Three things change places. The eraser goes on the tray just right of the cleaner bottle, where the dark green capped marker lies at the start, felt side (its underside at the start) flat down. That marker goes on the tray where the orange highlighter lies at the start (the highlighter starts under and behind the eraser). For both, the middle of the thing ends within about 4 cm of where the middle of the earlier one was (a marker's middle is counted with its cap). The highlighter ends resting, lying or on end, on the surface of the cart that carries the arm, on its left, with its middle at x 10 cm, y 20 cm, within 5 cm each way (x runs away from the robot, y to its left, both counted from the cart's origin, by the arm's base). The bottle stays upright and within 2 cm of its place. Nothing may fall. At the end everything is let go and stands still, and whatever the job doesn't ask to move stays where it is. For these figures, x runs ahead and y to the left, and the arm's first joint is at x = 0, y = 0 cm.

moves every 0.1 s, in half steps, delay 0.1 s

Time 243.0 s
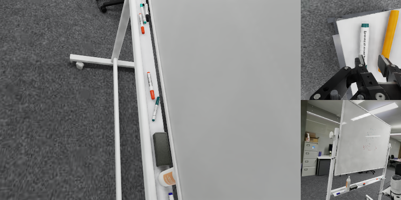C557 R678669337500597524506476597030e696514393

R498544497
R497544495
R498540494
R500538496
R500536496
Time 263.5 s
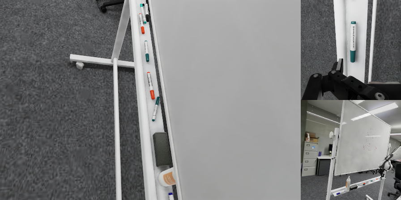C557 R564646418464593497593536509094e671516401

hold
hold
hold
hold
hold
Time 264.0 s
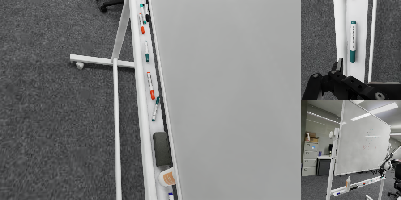C557 R564646418464593497593536509094e671516401

hold
hold
hold
hold
hold
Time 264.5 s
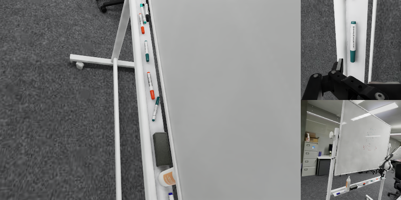C557 R564646418464593497593536509094e671516401

done
